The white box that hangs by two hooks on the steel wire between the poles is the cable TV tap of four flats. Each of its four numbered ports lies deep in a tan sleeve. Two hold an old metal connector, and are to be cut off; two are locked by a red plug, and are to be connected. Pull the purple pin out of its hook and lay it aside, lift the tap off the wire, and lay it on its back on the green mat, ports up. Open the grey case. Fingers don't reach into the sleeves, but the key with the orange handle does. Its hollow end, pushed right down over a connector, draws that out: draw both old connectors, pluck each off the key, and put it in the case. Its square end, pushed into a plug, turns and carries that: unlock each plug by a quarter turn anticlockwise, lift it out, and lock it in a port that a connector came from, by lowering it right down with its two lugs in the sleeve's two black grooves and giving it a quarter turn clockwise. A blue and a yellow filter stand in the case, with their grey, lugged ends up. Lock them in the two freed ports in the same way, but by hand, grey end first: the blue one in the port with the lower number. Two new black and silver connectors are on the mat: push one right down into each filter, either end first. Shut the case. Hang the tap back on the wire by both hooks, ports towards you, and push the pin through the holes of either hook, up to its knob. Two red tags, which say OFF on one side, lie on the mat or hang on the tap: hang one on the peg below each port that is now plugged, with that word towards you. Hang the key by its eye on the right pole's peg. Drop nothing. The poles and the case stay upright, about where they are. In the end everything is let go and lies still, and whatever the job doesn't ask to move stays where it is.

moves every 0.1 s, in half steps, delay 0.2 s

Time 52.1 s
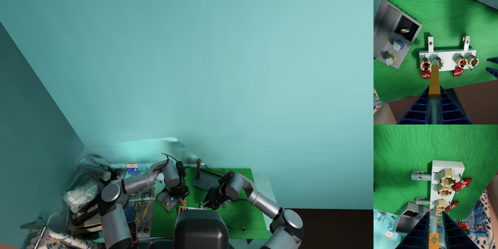C545 R524771351454589501499500400021e606714307 L491759354514599500599486490014e422690332

R510498493 L512506493502500508490
L511512491501500510490
L511514491500500508490
L506510494500500506490
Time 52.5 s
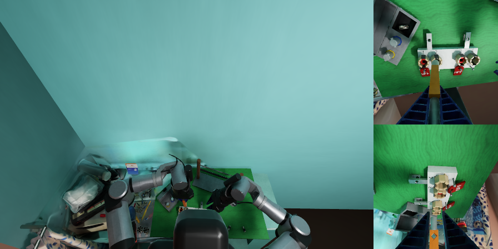C545 R527771350453588502497501400021e610715303 L494759352507600500599493489014e428689335

L504508498502500506490
L504508498
L504508496500500504490
L504508496500500506490
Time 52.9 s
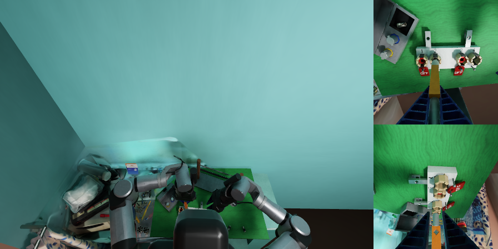C545 R527771350453588502497501400021e610715303 L495761351504600500599496488014e432689335

L504508496e518488503
L502504498e508486500
hold
hold
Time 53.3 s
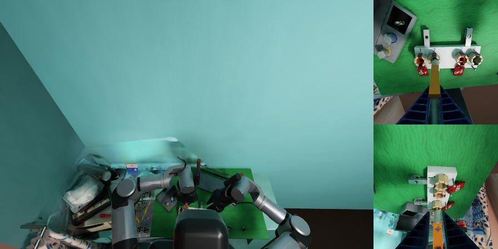C545 R527771350453588502497501400021e610715303 L497762350501600500599499488014e434688336

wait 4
L498506500
L498512498
L498514498
L498512500
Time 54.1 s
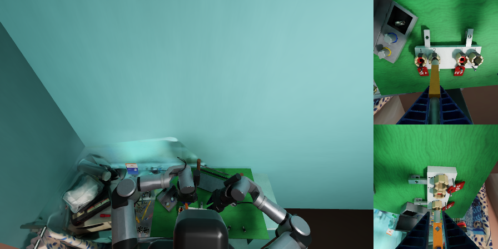C545 R527771350453588502497501400021e610715303 L496763350501600500599499488014e434688336

L498512500
L498512500
L500514500
L500516500
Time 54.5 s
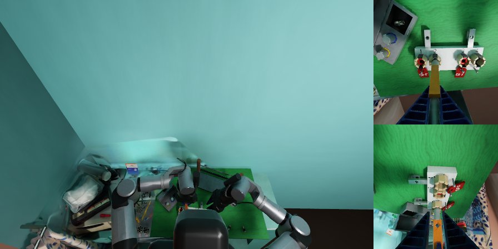C545 R527771350453588502497501400021e610715303 L496765350501600500599499488014e434689336

L500514500
L500508500
L500508500
L500512500
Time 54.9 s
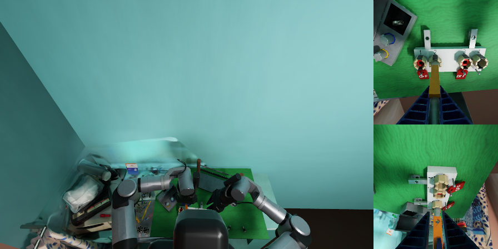C545 R527771350453588502497501400021e610715303 L496767350501600500599499488014e434690336

L500514500
L500512500
L500506500
L500504500
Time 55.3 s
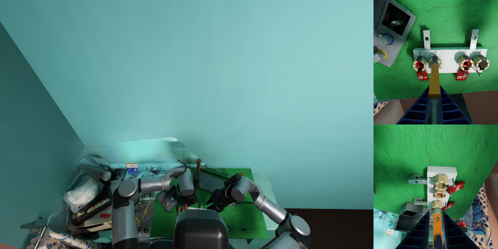C545 R527771350453588502497501400021e610715303 L496769350501600500599499488014e434691336

L500504500
L500504500
L500504500
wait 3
R500500500500500500507 L500504498
R500500500500500500507 L500508498
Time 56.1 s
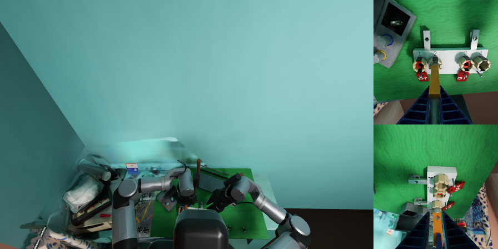C545 R527771350453588502497501400021e610715303 L496770350501600500599499488014e434691336

L500506500
hold
L500494502
L500486504
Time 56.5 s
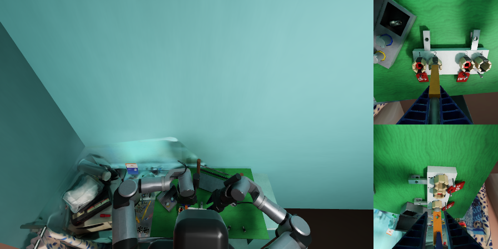C545 R527771350453588502497501400027e609715304 L496770350501600500599499488014e434691336

R473498515 L500480504
R448496531 L502476502
R446496535 L502478502
R450498535 L500468502
R444498537 L500458502
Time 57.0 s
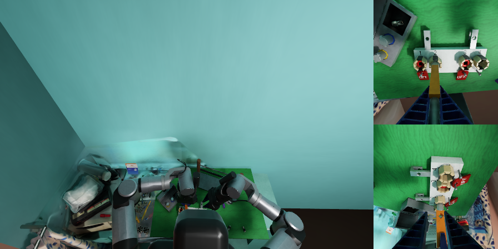C545 R520770353453588501498501400027e605716308 L496768350501600500599500488014e434690336

R448498535 L502458502
R450498535 L491468510500500494490
R446498539 L481476517501498488490
R448498535 L479482517499498486490
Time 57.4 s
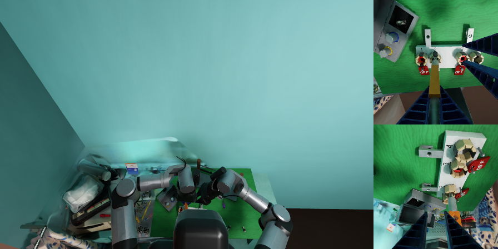C545 R509770360453588501498501400027e595718317 L496761350501600500599499488014e433687335

R450498535 L473492519497498480490
R446498537 L462498530497496474490
R448498535e436502527 L460500528499496476490
R450498535e435500523 L465500526499496476490
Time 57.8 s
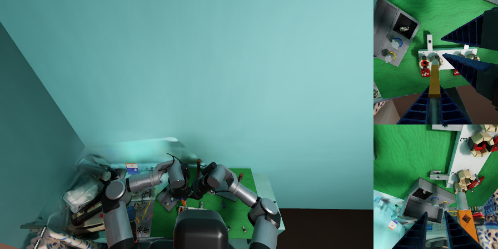C545 R497769367453588501498500400027e583717323 L490758355514599499598486489014e423688332

R444496539 L460500528498496472490
R448494537 L460500530497494476490
R475500521 L456500536498494472490
R495502510 L450498539498494466490
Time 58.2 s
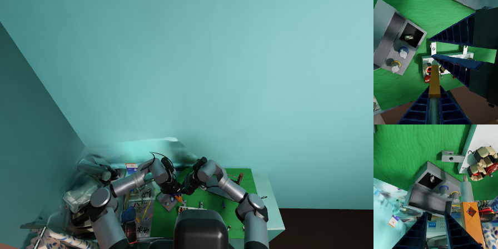C545 R486768373453588501498500400027e571717328 L482759360532595499594468491014e409691326

R502502506 L458500532497492480490
R502502504 L464500530497494478490
L458498536498498468490
L456504532497492480490
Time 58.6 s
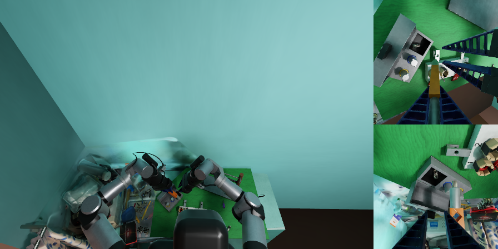C545 R484768375453588501498500400027e567716329 L474759367552585497585447493014e400696320

R494514502 L467500526497494482490
R488524501 L471494524499498478490e500532496
R486528499 L466500528497494480490e502532496
R490522499 L477496523499496482490
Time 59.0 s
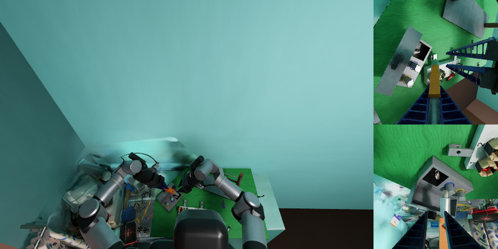C545 R483770375453588502498501400027e567716329 L467760372564577497577436496014e399700318

R492520500 L487496513500496492490
R492520500 L496496504
R494518500 L502494500
R494514500 L500496500
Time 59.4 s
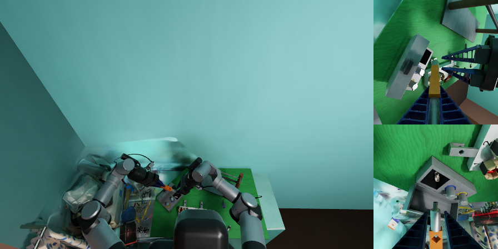C545 R481774375453588502498501400027e564718329 L463760376570571499571430498014e399704317

R496512500 L500496502
R496512500 L500496502
R496512500 L500496500
R496512500
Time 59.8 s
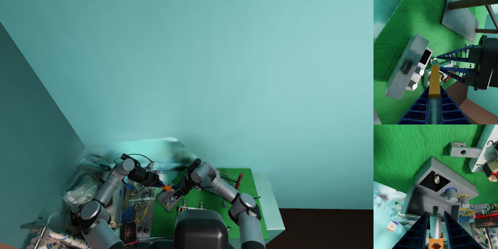C545 R479776375453588502498501400027e563719329 L463760376570571499571430498014e399704317

R498510500
R500506500
hold
hold
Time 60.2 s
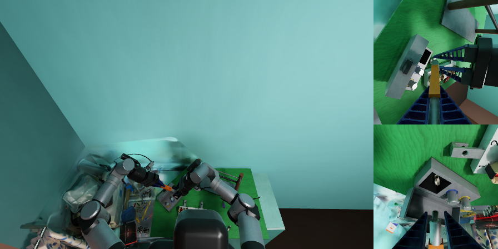C545 R479778375453588502498501400027e562719329 L463760376570571499571430498014e399704317

hold
R500502500498500500473
R500502500498500500473
R500498500500500500485
R500498500500500500492
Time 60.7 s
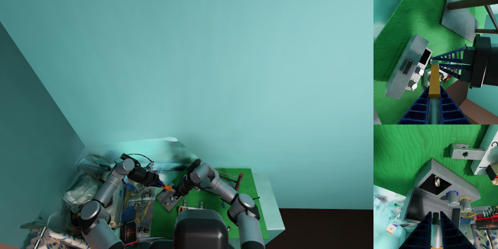C545 R479779375453588501497500400009e562719328 L463760376570571499571430498014e399704317

R498498500500500500492
R500498500500500500492
R502502498
R506506498
R510510501
R512512501
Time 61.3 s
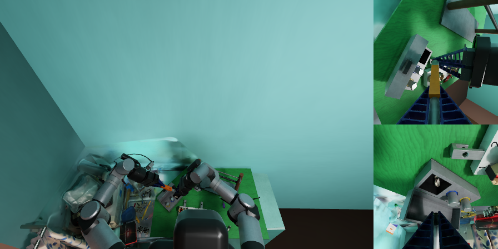C545 R479779375453588502498500400009e562719328 L463760376570571499571430498014e399704317

R510516501500498496492
R508520500500496494492
R502530500499492484492
R500536500499490478492
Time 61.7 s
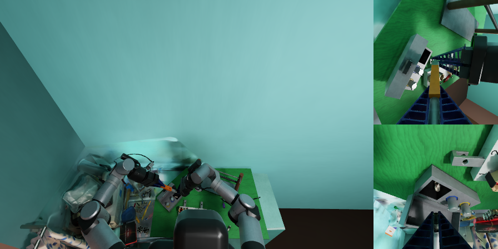C545 R481781375454589501499500400009e561720328 L463760376570571499571430498014e399704317

R496530500501490480492
R502520502501496488492
R502516502
R504518502500498496492
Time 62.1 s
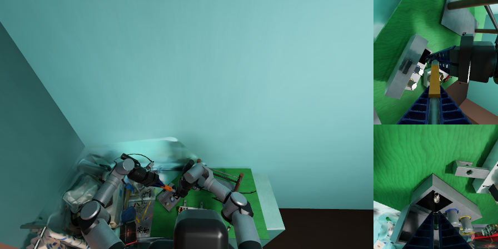C545 R480787375466594498506500400009e553717329 L463760376570571499571430498014e399704317

R502518502
R500516502
R502516502500498498492
R502518500
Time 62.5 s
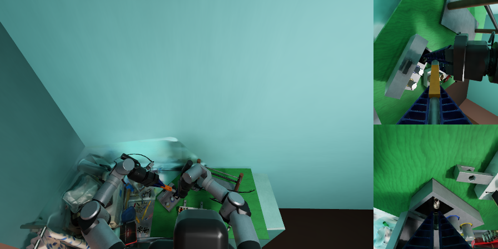C545 R480790375468595498507500400009e550717329 L463760376570571499571430498014e399704317

R502514502500500496492
R500506502e496490504
Re502490504
R506502504
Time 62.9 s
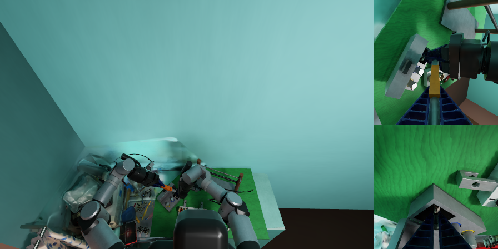C545 R480792375469595497508499400009e548717329 L463760376570571499571430498014e399704317

R504502504
hold
hold
hold
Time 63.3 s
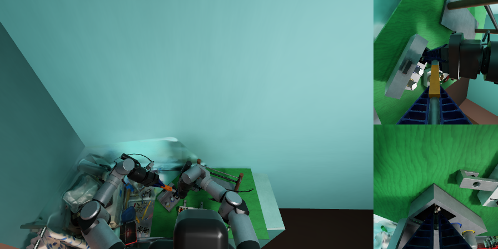C545 R480793375470595497508500400009e548716329 L463760376570571499571430498014e399704317

hold
R500500500500498500514
R500498500500500500514
R504468500500500500511
R510436501
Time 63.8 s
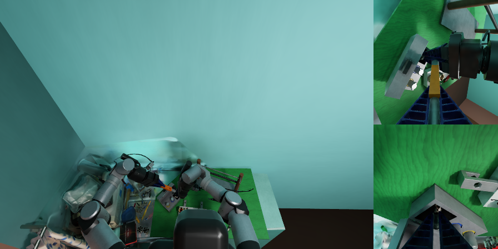C545 R480793375470595498507500400019e549715330 L463760376570571499571430498014e399704317

R510420503
R508422500
R504454500
R502484500
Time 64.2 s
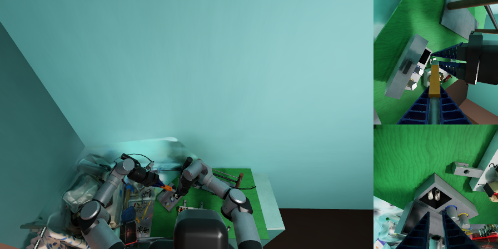C545 R482779375470595497508500400021e552712331 L463760376570571499571430498014e399704317

hold
hold
hold
hold
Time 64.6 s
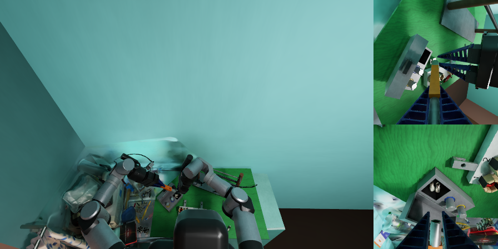C545 R482777376469595498508501400021e554710332 L463760376570571499571430498014e399704317

hold
R513478487499502518523
R523458475500504534523
R534452472502504538513
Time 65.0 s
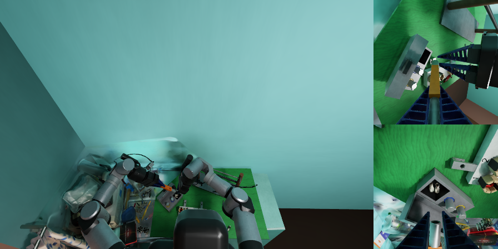C545 R483775374465594497508500400030e559712330 L463760376570571499571430498014e399704317

R526450465502502540500
R532452468500502540500 L517494481499500484490
R534454466500502540500 L534488462498500470490
R536458466500504540500 L539488450498502466490
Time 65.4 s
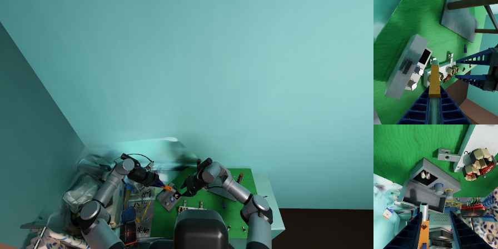C545 R489766369443582499505502400043e579718325 L464759375572569499569428498014e398705316

R536460464500504540500 L541486450500502464490
R538466466500504538500 L541486450500500464490
R540470466500504538500 L541486450498500466490
R540476468498506540500e528552419 L541484450498502466490
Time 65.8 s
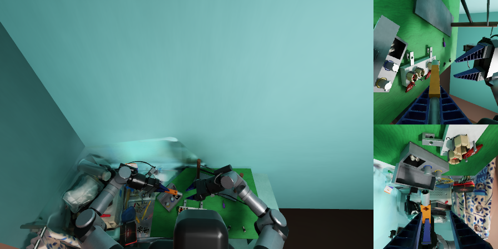C545 R497757360419559499503502400043e595728309 L473756365589546498546411498014e393712308

R540480468498506540500e516554421 L543484450498502464490
R538484468498504540500 L541486450498500464490e504562458
R538488470498504538500 L541486452498500464490e508566456
R537496474498504538500 L541482452500500464490
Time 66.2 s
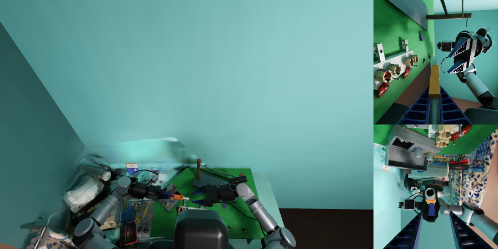C545 R505751353406533501500502400043e600738294 L481753355597523497523403500014e392721301

R535498474498504538500 L539482452498500464490
R517502479496504534500 L524488471499500478490
R499504486496502528500 L507496490498500494490
R466502494499502514500 L500496500
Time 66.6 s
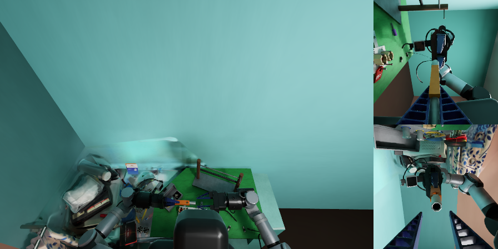C545 R510750347400510502498501400043e597745284 L488751347600502498502400500014e394731294

R450502501
R448498499
R456498502
R464498502
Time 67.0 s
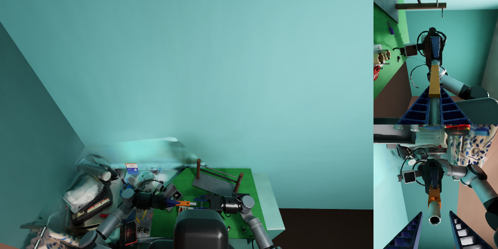C545 R504750346400501503497500400043e592749282 L489750347600501498501400500014e395732294

R472498500
R478500501
R480500501
R484500501
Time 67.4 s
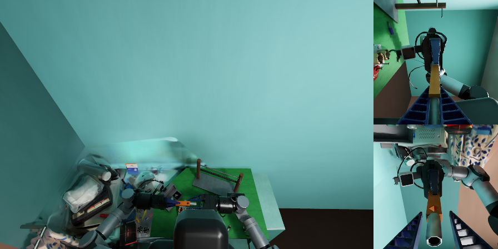C545 R497750346400501503497500400043e589751283 L489750347600500498500400500014e395732294

R486498501
R488498503
R488500501
R488500501
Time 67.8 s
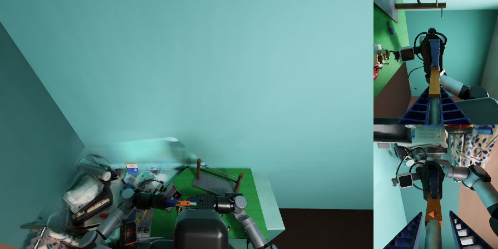C545 R495750346400500503497500400043e588751283 L489750347600500498500400500014e395732294

R488500501
R494498502
R496500502
hold
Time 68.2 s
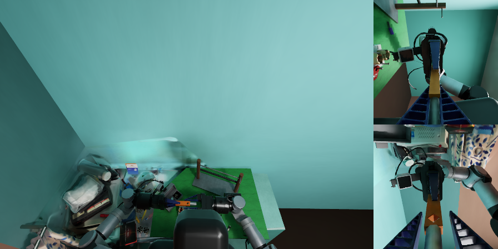C545 R493750346400500503497500400043e587751284 L489750347600500498500400500014e395732294

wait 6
R502500504500500502500
R502500506502502504500
hold
hold
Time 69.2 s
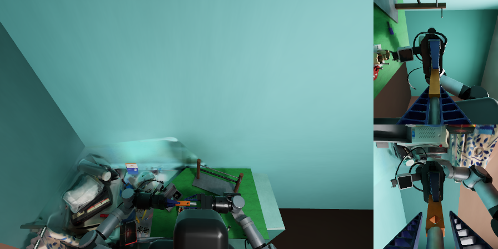C545 R492750347400500504496501400043e587752284 L489750347600500498500400500014e395732294

hold
hold
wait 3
R500500500500500500460
R500500500500500500460
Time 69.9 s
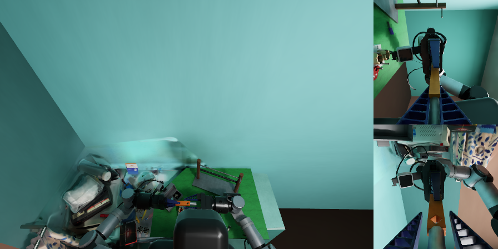C545 R493750347400499504496501400043e586752284 L489750347600500498500400500014e395732294

R500500500500500500471
R500500500500500500479
R500500500500500500479
R500500500500500500479
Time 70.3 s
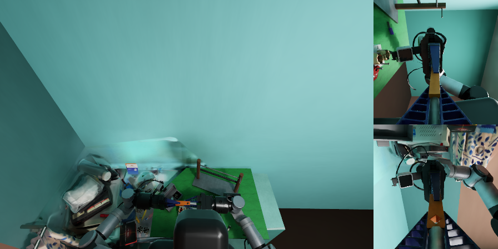C545 R493750347400499504496501400022e587752284 L489750347600500498500400500014e395732294

L498500500500500500527
L498500500500500500527
R530500500498500498490 L472500500500500500522
R560502497498500496490 L446500501500500500505
R558502501500500494490 L448502505
R526504501499500484490 L446504505
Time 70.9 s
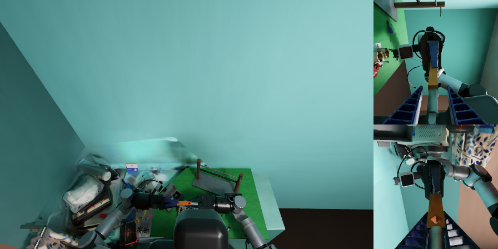C545 R499750347400500504496500400022e589750283 L483750346600500497500400500040e394731293

R504504502497502474490 L434502502
R496498500501500480490 L450504505
R490500497501498478490 L452502505
R486506501500500470490 L438500503
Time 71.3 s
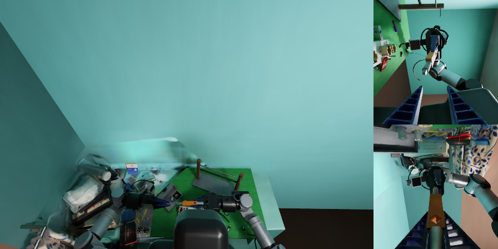C545 R502751347401513505495499400022e596746284 L472750347600500497500400500040e392728292

R488498499503500478490 L450502505
R486498499501500476490 L482502505
R484506501498500466490
R480500501500498462490
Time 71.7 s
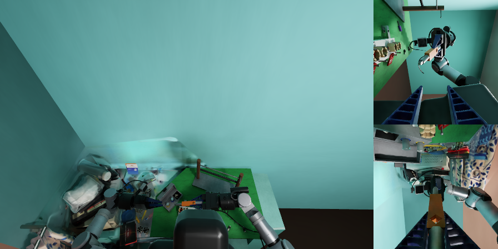C545 R501753348405530505494498400022e601741288 L464750347600500497500400501040e391727292

R480502501500500462490
R480500501500500462490
R480502499500498462490
R480502499500498462490
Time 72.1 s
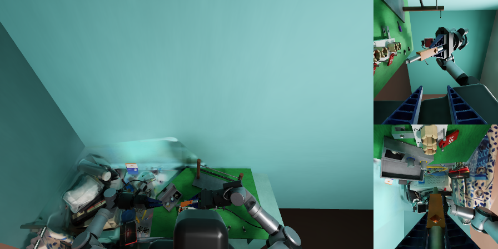C545 R497755349419558505491497400022e603729300 L464750347600500498500400501040e391727292

R482504501500498462490
R480502501500498462490
R482504503500500462490
R484504505500500462490
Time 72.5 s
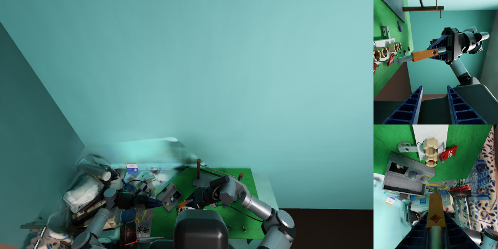C545 R494757349439579504490498400022e596719314 L464750347600500498500400500040e391727292

R484504505498500462490
R484502507498500462490
R484504507498500460490
R486504507498500462490e404458537
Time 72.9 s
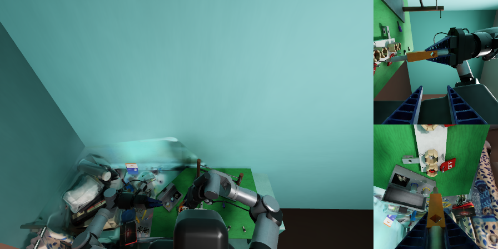C545 R491758349463593502489498401022e581710326 L464750347600500498500400500040e391727292

R488504507500500466490
R492504508501502476490
R494504506501502484490
R498506506499502486490e470468506
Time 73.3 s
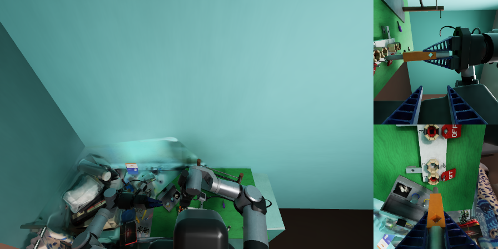C545 R489759350485599501489499401022e565702333 L464750347600500498500400500040e391727292

R496508504499500486490e470464506
R494508506501500486490
R494508504501500488490
R498504502500500492490
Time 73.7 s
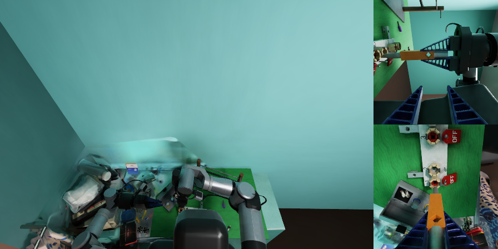C545 R488760351495600500488499401022e558697334 L464750347600500498500400500040e391727292

Re494480502
Re500482500
R502498506
hold
